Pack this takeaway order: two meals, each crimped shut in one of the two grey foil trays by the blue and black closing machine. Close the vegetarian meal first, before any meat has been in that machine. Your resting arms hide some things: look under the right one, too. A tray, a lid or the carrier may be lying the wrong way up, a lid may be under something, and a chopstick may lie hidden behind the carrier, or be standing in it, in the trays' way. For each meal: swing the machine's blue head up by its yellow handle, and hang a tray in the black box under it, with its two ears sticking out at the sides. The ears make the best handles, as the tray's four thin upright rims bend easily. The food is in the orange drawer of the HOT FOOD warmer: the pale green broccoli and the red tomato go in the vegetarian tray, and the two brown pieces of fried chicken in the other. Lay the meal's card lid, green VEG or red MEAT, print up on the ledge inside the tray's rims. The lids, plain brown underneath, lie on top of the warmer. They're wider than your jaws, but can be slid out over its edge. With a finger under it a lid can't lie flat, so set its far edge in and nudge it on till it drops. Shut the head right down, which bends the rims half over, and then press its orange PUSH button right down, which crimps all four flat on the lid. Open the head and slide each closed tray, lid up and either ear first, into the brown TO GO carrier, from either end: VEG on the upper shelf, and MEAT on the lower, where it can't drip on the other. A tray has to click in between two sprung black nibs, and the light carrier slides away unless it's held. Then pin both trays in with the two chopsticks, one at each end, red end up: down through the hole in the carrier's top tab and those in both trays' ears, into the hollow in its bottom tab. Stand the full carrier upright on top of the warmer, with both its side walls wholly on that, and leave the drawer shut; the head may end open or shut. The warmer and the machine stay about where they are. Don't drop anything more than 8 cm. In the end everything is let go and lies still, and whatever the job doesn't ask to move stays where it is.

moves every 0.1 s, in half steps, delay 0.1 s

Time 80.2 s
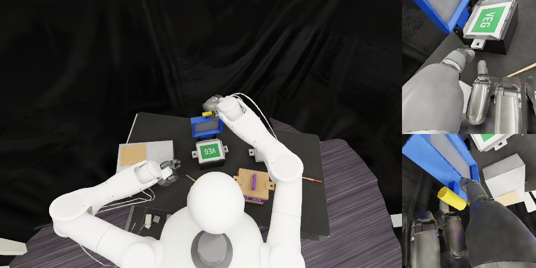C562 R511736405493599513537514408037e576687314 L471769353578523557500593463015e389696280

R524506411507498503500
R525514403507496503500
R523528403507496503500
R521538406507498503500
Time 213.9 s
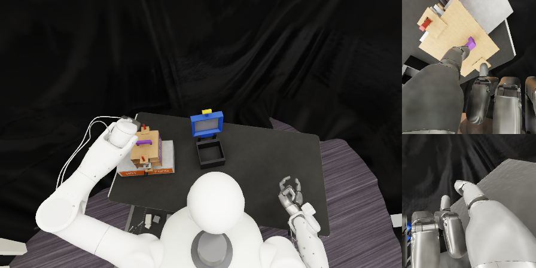C562 R611765331536475590591488460022e605735204 L418732373469595498493500600031e390682278

hold
hold
hold
hold
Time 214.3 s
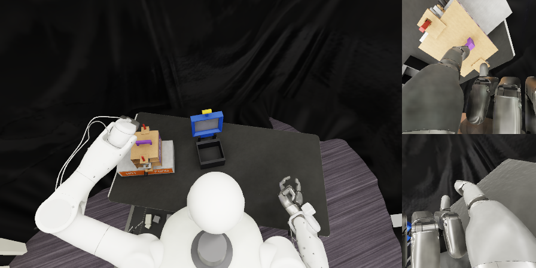C562 R611765331536475590591488460022e605735204 L418732373469595498493500600031e390682278

hold
hold
hold
hold
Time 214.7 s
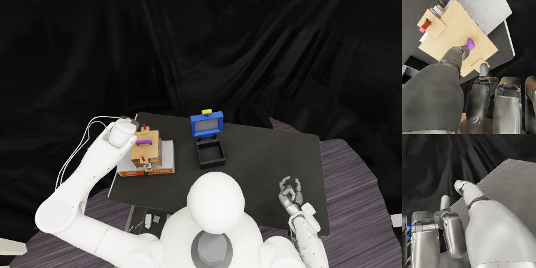C562 R611765331536475590591488460022e605735204 L418732373469595497493500600031e390682278

hold
hold
hold
hold
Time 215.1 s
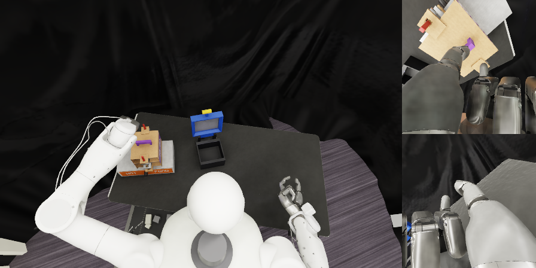C562 R611765331536475590591488460022e605735204 L418732373469595497493500600031e390682278

done
